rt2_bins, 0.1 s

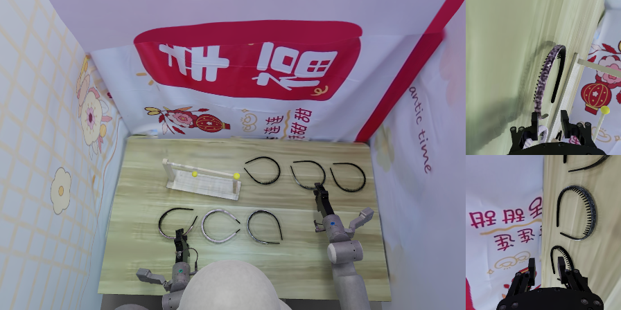R 455 -275 132, 89 14 -44, -44 -6 -90, 31. L 299 194 46, 84 12 -52, 48 28 83, 31. Camera 60 4 1258, 42 2 -91, 3 -100 0

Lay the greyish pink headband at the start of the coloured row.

0 128 128 128 128 128 128 144 127 127 128 128 128 128 142
